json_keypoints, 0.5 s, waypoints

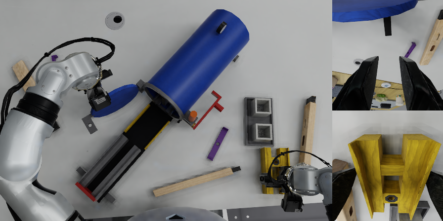R 117 -281 27, 2 0 -100, 7 100 0, 80. L 353 176 178, 20 14 -97, -45 89 3, 25. Camera 123 12 839, 23 -1 -97, -4 -100 0
{"right": {"points": [114.5, -281.0, 146.7, 113.5, -330.4, 26.5, 120.1, -231.0, 26.9]}, "left": {"points": [328.8, 159.2, 294.0, 342.8, 196.1, 178.5, 363.2, 155.7, 176.9]}}

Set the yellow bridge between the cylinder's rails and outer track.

{"right": {"points": [139.8, -279.0, 145.0, 137.8, -329.4, 25.0, 143.6, -229.0, 24.9]}, "left": {"points": [328.7, 159.1, 293.9, 342.5, 196.5, 178.4, 363.4, 155.1, 176.8]}}
